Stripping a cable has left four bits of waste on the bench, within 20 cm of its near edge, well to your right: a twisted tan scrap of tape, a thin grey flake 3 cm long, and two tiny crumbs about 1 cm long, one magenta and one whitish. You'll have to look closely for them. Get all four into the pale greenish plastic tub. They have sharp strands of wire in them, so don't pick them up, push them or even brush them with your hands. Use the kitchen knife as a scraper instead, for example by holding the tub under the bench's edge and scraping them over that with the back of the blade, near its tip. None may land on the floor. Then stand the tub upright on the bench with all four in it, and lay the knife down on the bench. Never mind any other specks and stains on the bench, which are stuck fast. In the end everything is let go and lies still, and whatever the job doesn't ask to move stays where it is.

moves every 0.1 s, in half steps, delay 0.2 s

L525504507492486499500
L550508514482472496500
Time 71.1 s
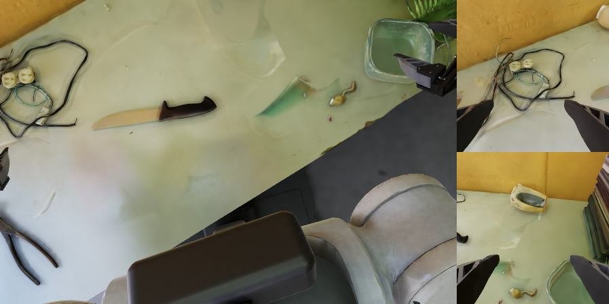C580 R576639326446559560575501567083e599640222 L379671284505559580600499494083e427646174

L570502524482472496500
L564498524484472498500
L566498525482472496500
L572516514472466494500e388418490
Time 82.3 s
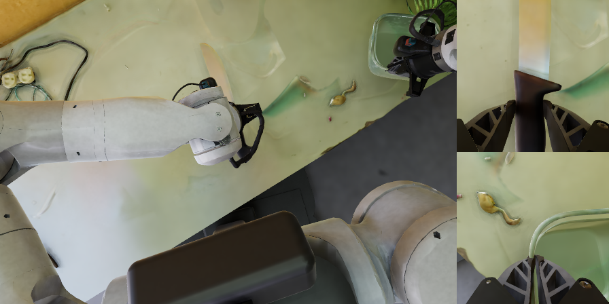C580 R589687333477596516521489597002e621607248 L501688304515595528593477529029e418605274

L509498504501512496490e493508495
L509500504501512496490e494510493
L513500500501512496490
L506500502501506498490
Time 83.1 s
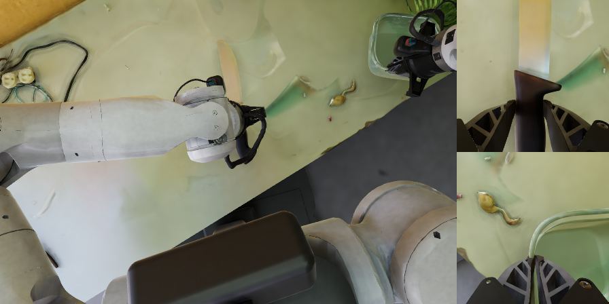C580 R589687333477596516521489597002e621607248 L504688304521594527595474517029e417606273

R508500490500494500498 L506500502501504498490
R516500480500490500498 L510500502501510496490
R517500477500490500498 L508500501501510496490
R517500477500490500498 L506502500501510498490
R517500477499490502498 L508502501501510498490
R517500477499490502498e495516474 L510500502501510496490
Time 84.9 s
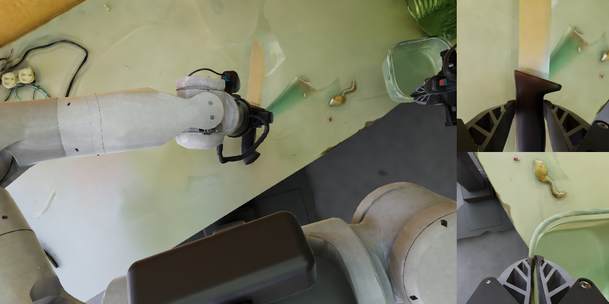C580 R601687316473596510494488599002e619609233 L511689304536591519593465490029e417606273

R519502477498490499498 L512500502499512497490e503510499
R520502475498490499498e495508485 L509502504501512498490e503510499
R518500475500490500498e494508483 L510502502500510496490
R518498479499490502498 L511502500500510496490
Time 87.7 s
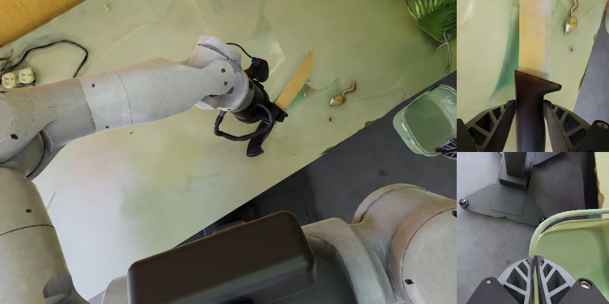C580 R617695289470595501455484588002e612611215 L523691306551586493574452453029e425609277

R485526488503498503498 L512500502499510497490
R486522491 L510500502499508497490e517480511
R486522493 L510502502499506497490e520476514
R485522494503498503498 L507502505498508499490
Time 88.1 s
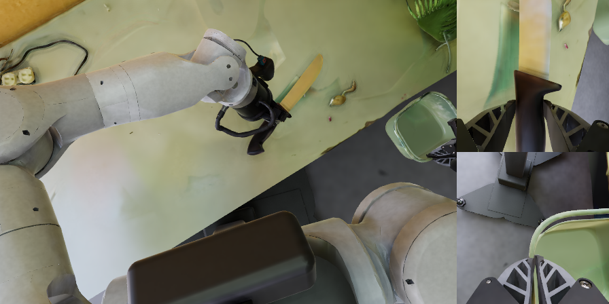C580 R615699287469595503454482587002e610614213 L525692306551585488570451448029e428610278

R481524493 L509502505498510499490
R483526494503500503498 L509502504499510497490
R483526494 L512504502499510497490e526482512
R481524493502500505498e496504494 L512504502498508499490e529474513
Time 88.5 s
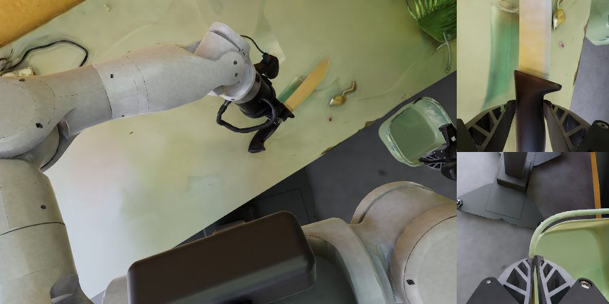C580 R612705285468595504453480586002e608617211 L526692306552584483565449444029e432607280

R481524493e498500495 L508502507500508500490
R487524489501500503498 L506502507501508498490
R486524491 L507502503498508499490
R484524492503500503498 L511504500496510499490e534478511
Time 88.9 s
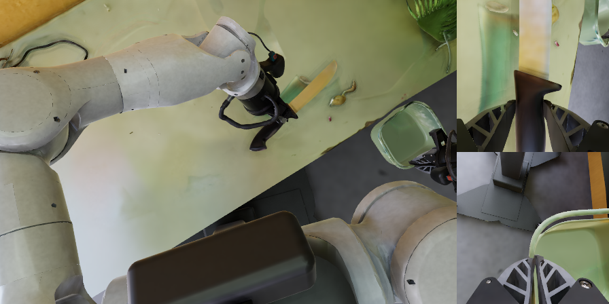C580 R609709284466594506454477586002e606619210 L528693307552583479561447441029e437604282

R483524494e501496498 L512504502499510497490e538472512
R484526492503500503498e506488500 L505504508500510500490
R486526486 L506504507498508499490
R486526486501500503498 L509504504498508499490
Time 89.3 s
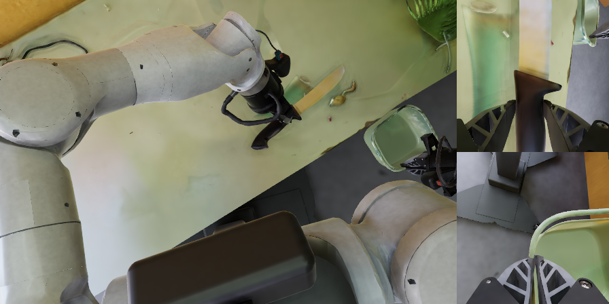C580 R606714283464593509455474585002e604621209 L530693306551582473555445438029e442602284

R484526492 L510504502498510499490e536486507
R484524492501500503498e507490505 L510502502498508499490e538482506
R482522496503498503498e514482507 L504506508
R486524486 L500512506
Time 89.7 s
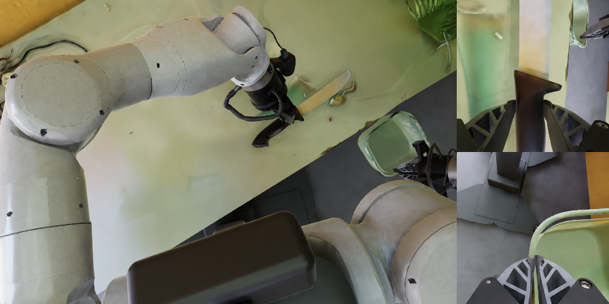C580 R604719281463592511455472585002e603622208 L532694306550580468550443435029e448601285

R484526486501500503498 L502514501
R484526492 L503514499
R484526492503500503498e512490509 L503514499e515498501
R481524495e517484513 L503514499e515496501
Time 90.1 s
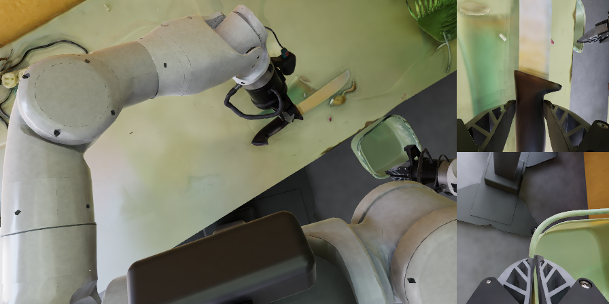C580 R601724279462592512455470584002e604621208 L532696307549581468550443435029e450601285

R485526482499498502498 L502512501
R485524488 L501510503
R483514500e511494511 L504508500
R480506508e516486514 L503504499
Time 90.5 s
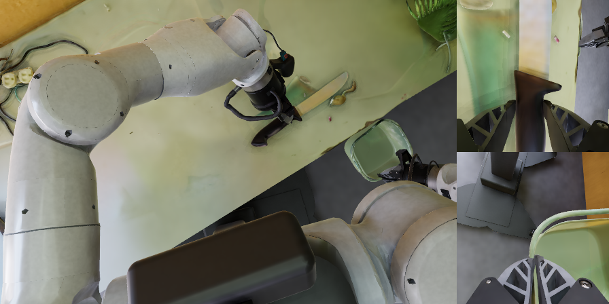C580 R598728278461591514455468583002e605621209 L532699307549581468550443435029e452601285

R480502503499498502498 L503502499
R480502501 L503504499500502500490
R483502506 L503504499
R485504507501500503498 L503504499
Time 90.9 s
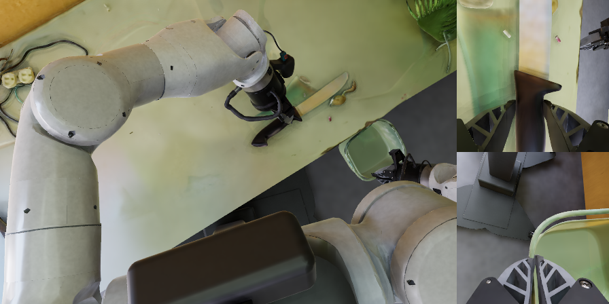C580 R595730279461591515455467583002e606620210 L532700307550581468550443435029e452602285

R485502505e508494507
R486502503e510490508 L501502498499502502490e513494500
R487502500 L501502498e515492501
R489502502 L500502500
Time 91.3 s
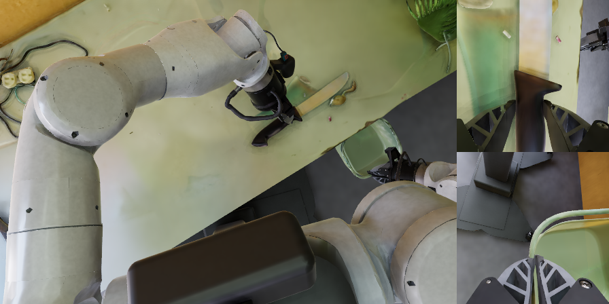C580 R593730280460590516456466583002e606620211 L532700307550581468550443435029e453603285

R490502503
R490502503
R490502503
R490500503 L500502500
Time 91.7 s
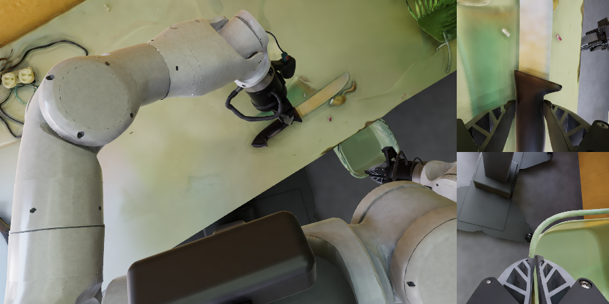C580 R591731280460590515456466583002e607620212 L532700307549581467550443434029e454602285

R492500504
R492502504502500501498
R493502502
R491500501
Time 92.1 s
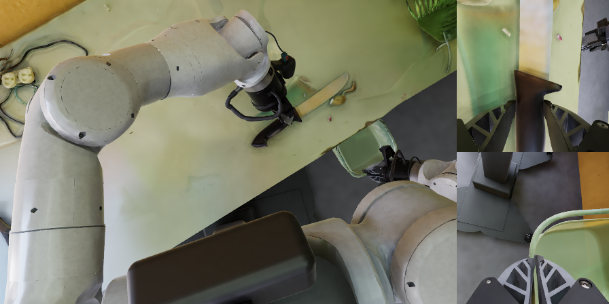C580 R590731281460590516456466583002e607620212 L532701307549581467550443434029e455602285

R490500503 L500502500499502502490
R491502501
R493502502e506498507
R493502502e506496507
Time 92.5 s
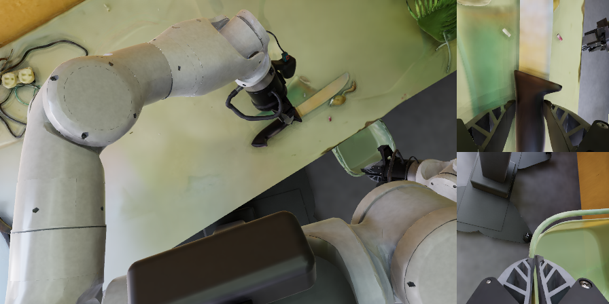C580 R589731282460590516456465583002e607621212 L532701307548581467550444434029e455602285

R493502502
R494502500
R496500500
R496500500
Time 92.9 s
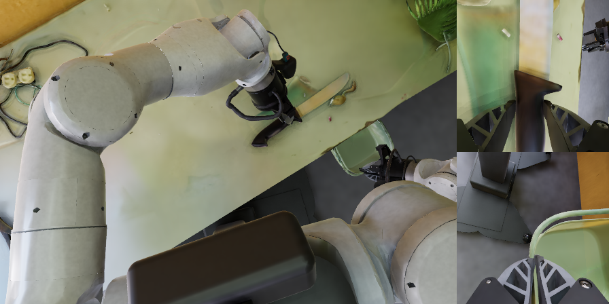C580 R588731282460590516456465583002e607620212 L533701307548581467550444434029e455602285

hold
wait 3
L502496494497502501490
L505492493497502503490
L513494483
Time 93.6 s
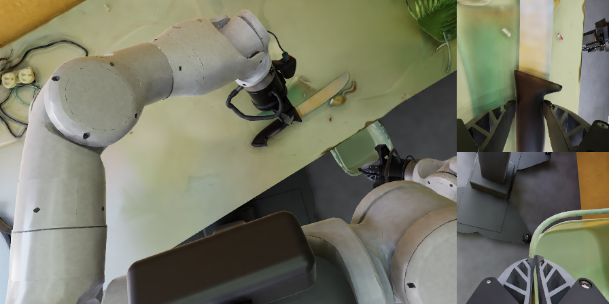C580 R587731282459590516456465583002e607620213 L532701307547581466550443434029e456602285

L520496475
L529496457
L533496452498502499490
L537496448
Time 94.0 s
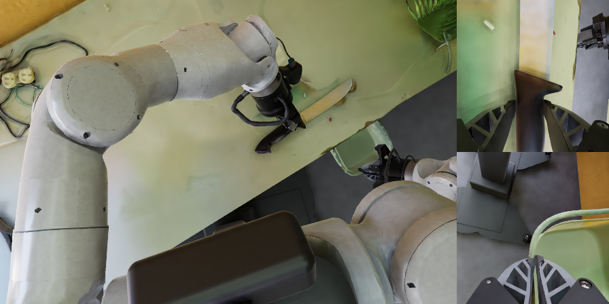C580 R587731282459590516456465583002e607621213 L534700303546582465550444435029e456601285

L537496446
L538496444
L537496446e501514498
L537494446e499520497
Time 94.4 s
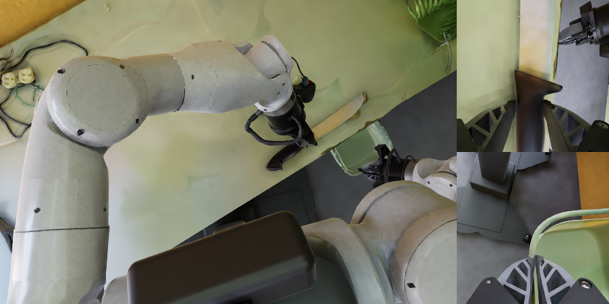C580 R587731282459590516456465583002e607621213 L541701294545582464550443435029e457601285

L537494441
L537496448498500499490
L532496454
L526496465e503520497
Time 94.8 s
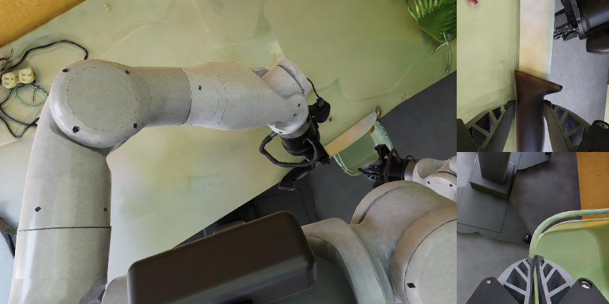C580 R587731282459590516456465583002e607621213 L548700283545582464550444435029e457603285

L513466483e485506499
L505436493
L503454503
L500486500
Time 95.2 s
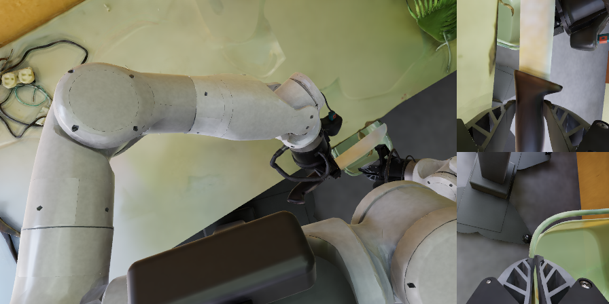C580 R587731282459590516456465583002e607621213 L552696276545582463550443435029e458605285

hold
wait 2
R477502483e492498486
R435500457e478492462
R422498447e474490456
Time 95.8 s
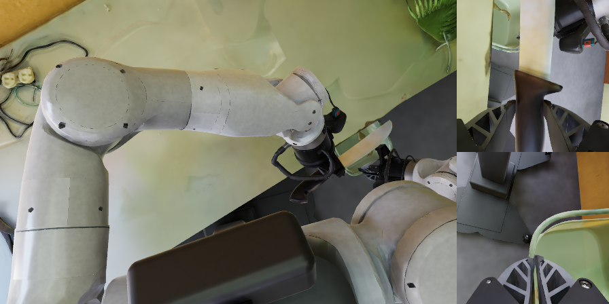C580 R586731282460590516456465583002e607620212 L553693276545581463550443435029e457602285

R455496471e487494478
R490498492
R503500497
hold
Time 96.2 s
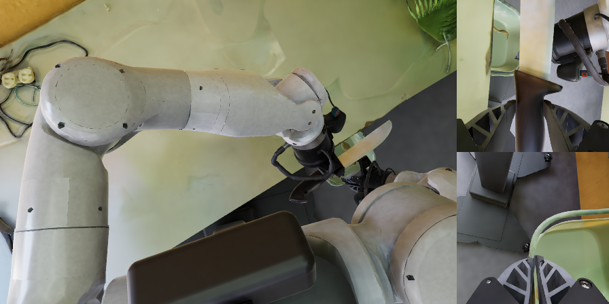C580 R576731275459590516456465583002e604619206 L552692276545581463550443435029e457602285

hold
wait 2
L478500518
L453500536
L443502543
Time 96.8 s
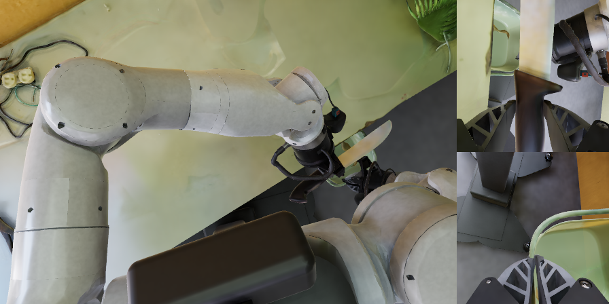C580 R576731275459590516456465583002e604619206 L552692276545581463550443435029e457602285

L445504539
L444504541
L443504543
L444502541e481476499
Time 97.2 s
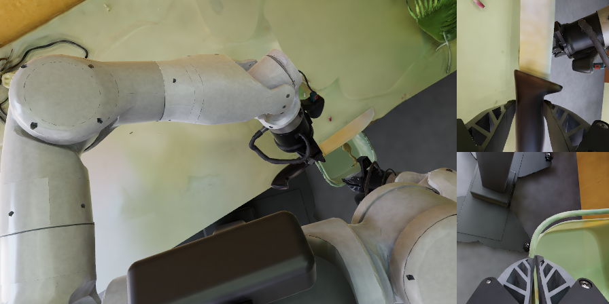C580 R576731275459590516456465583002e604619206 L543692283545581463549443435029e449601285

L443502543e485472499
L442504547
L443504545
L441502544
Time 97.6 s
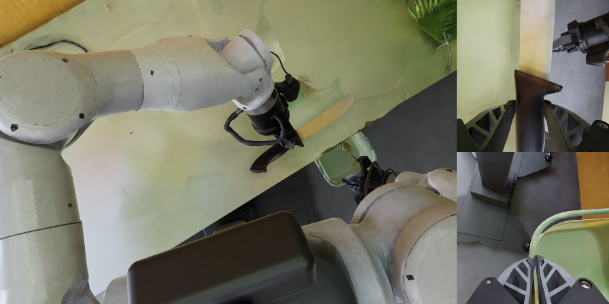C580 R576731275459590516456465583002e604619206 L530692293545581463549443435029e444597285

L443502543e494476498
L443504545e500474500
L442504547
L445504545
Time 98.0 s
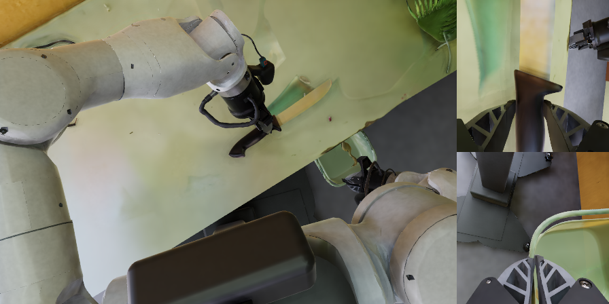C580 R576731275459590516456465583002e604619206 L518693301546581463549442435029e440595284

L449514541
L450526537
L471536519499502504490e522516504
L492540504e532518506
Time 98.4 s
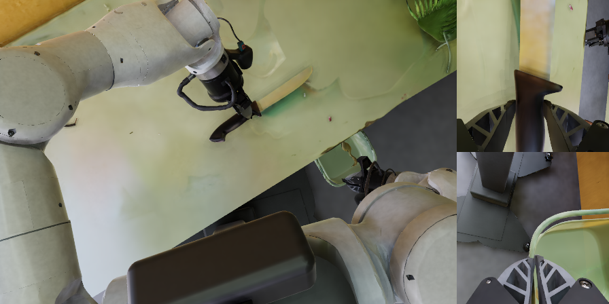C580 R576731275459590516456465583002e604619206 L507694309545581463549443434029e440594284

L513522483497504503490
L512510473496502505490
L526502459
L533500446497504503490
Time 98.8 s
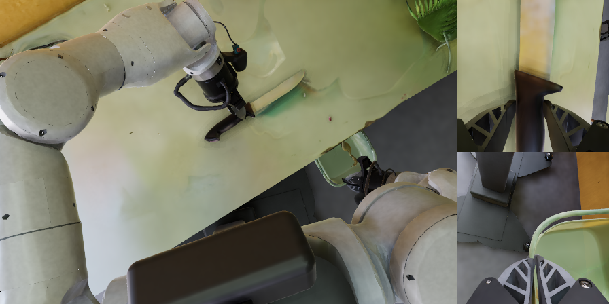C580 R576731275459590516456465583002e604619206 L505700310543582462550443435029e443597285

L534498442
L534500444
L533500440
L532500444497502501490e515484501
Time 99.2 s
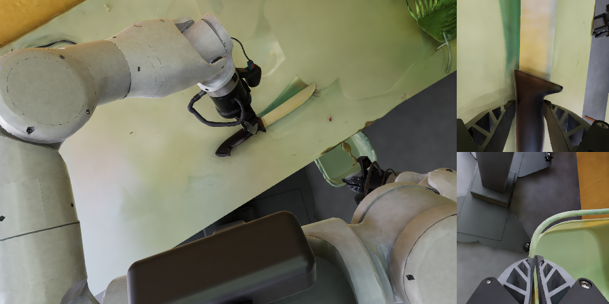C580 R576731275459590516456465583002e604619206 L512700301541582461550444435029e443595285

L534498444e522486504
L531502445499504504490
L532500444
L534500442497504501490
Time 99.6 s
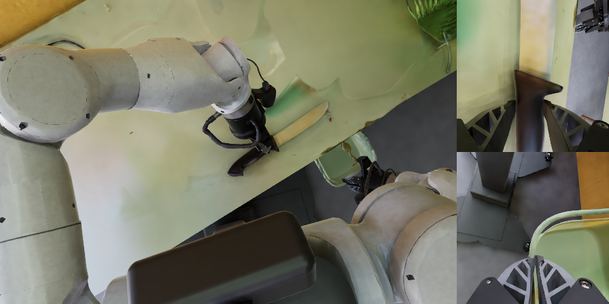C580 R576731275459590516456465583002e604619206 L519700289540582459551443435029e445593285

L534500444
L536500445499504502490
L535500441
L535500441e508522501
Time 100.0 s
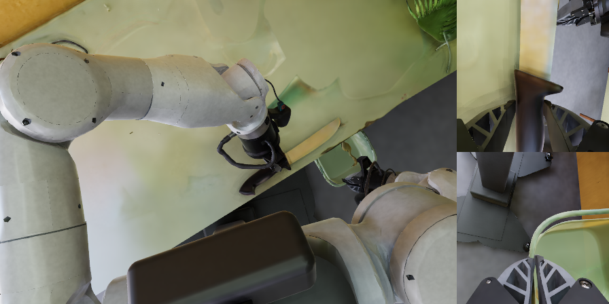C580 R576731275459590516456465583002e604619206 L526700278538582458551443435029e448593285

L531500445497504501490e504528501
L529498451
L522500463
L510470478
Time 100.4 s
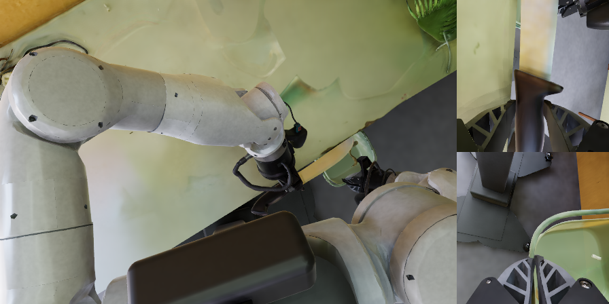C580 R576731275459590516456465583002e604619206 L533700268537583457550444434029e450595285

L503440493e479476499
L499458502e481486499
L499490497
L498502495
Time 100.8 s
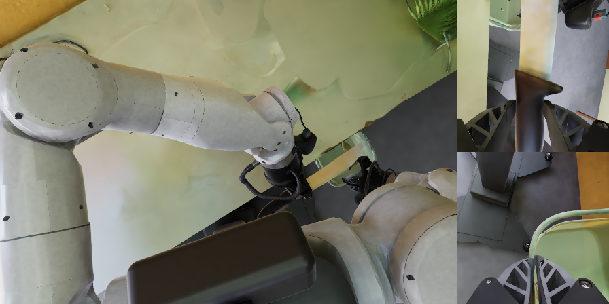C580 R576731275459590516456465583002e604619206 L535693264537582457550443434029e450593285

hold
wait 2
R505496491498500499498 L492498505501500503490
R513492481494500498498 L485496511504498506490
R515490476493500497498 L480496518506496507490
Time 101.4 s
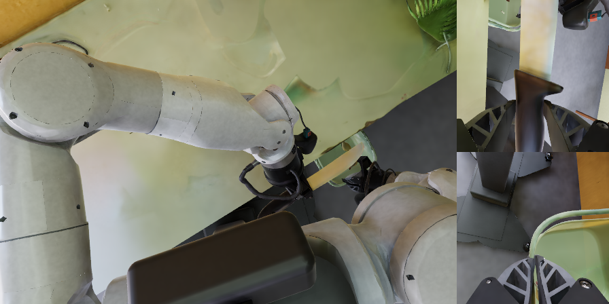C580 R576731275459590516456465583002e604619206 L535692264537582457550443434029e449592285

R515488476493500497498 L480496518507496505490
R515488476493500495498e484496479 L480494518507496505490
R517490477493500495498e479502475 L481494516506498507490
R515490482495500496498 L481494516506498507490
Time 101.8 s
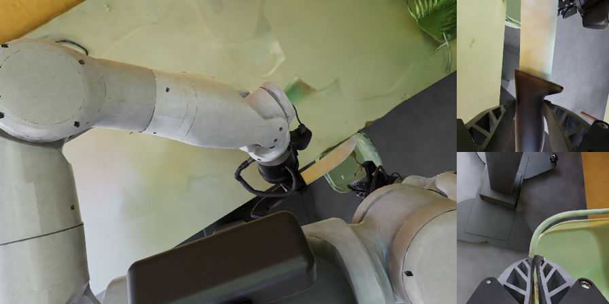C580 R579729271461591512456469584002e604616205 L532692267534585460553448433029e448589285

R511492487497500497498 L485496511505498504490
R506448489491500495498 L466470528512494509490
R505402493486500493498e487460472 L444444547519490518490
R504384500488498491498e482458468 L438430558523490519490
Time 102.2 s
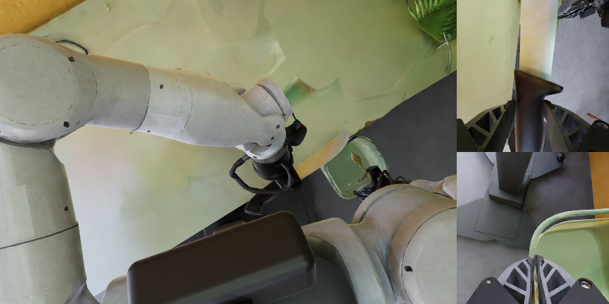C580 R582725266464593507454476586002e601613201 L526690270530589465557454432029e446584284

R503384503491500490498 L438432552523492519490
R506384500493500491498 L438432552523492519490
R505384498496498494498e476462472 L438432552523492519490
R502430507e475510480 L457468535517494513490
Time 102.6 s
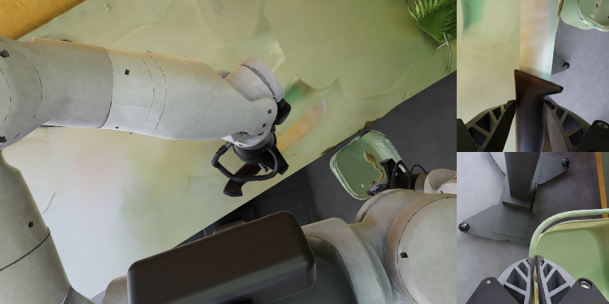C580 R582702265469595499454486588002e600604196 L513676281519597482567474431029e442567278

R492476527 L478504519508496507490
R482492530 L483520511504498506490
R482492525e502546511 L486520514507498505490
R485492524e500550511 L486520514507496505490
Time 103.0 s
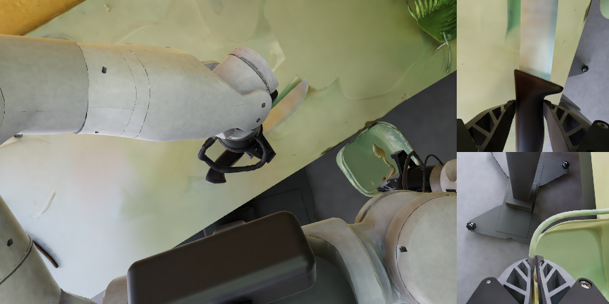C580 R582690267471596497453488587002e597602194 L506671287511599491572486432029e441558274

R482492532 L485520511506498507490
R481494527 L485520511506498507490
R488496515 L493512508
R489500513 L492512510503498503490
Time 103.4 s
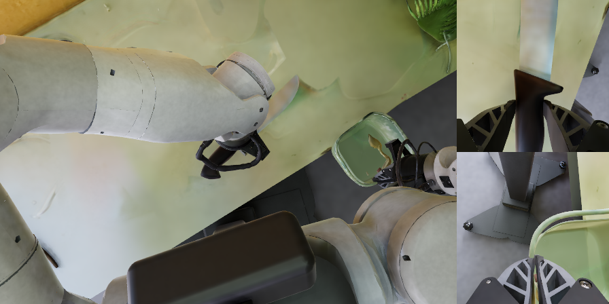C580 R578689272471596497453488588002e599609197 L502676290507600497574493433029e443559275

R486502520 L489518513505498504490
R482502525 L486520516507498505490
R483502523 L486520514507496505490
R483504523 L486520514507496505490
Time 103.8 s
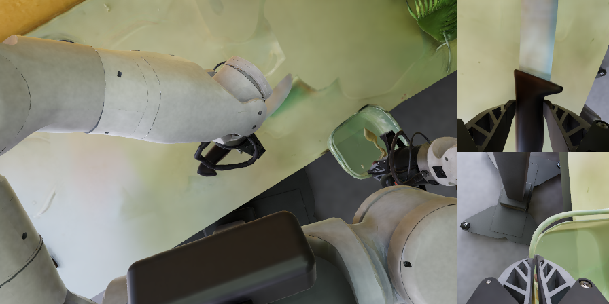C580 R576688276471596498453488587002e602611201 L500679292504600499574497433029e444561276

R483504523 L486520514505498504490e496518509
R483504523e527498536 L486520516507498505490e496518509
R489502513e522490527 L491512512
R489502511 L492512510503498503490
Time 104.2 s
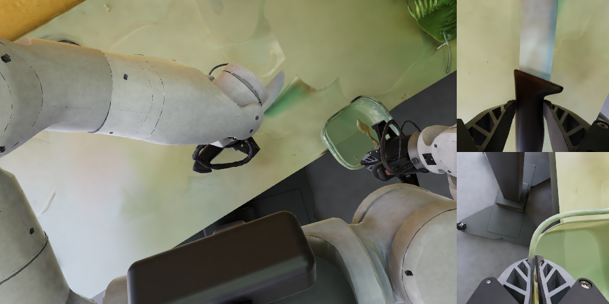C580 R572689282471596498453488587002e606614206 L497683294500600504576502435029e445563277

R487502519 L489516513505498504490
R483502523 L486520516507496505490
R483504522 L486520516507496505490
R483504523e523496543 L486518516506498507490
